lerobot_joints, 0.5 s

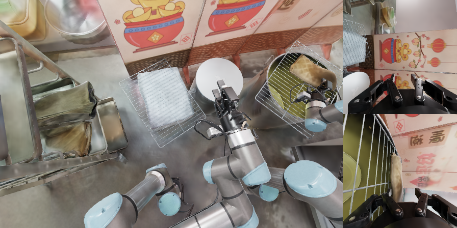R joints 42 -87 100 3 79 -93, 554 -621 535, 77 -58 -27, 22 -17 96, 77. L joints 18 -112 111 -135 -15 48, 483 69 798, 98 13 -18, 17 3 98, 55. Camera 293 288 1302, 21 -8 -97, -11 -99 6
{"right_j1.pos": 41.7, "right_j2.pos": -87.2, "right_j3.pos": 100.4, "right_j4.pos": 3.1, "right_j5.pos": 79.0, "right_j6.pos": -93.0, "right_grip.pos": 87, "left_j1.pos": 18.3, "left_j2.pos": -112.3, "left_j3.pos": 110.7, "left_j4.pos": -135.3, "left_j5.pos": -14.8, "left_j6.pos": 47.6, "left_grip.pos": 63}

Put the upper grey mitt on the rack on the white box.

{"right_j1.pos": 41.6, "right_j2.pos": -88.3, "right_j3.pos": 100.4, "right_j4.pos": 4.1, "right_j5.pos": 78.8, "right_j6.pos": -93.1, "right_grip.pos": 96, "left_j1.pos": 18.6, "left_j2.pos": -112.0, "left_j3.pos": 110.6, "left_j4.pos": -136.0, "left_j5.pos": -14.9, "left_j6.pos": 48.2, "left_grip.pos": 62}
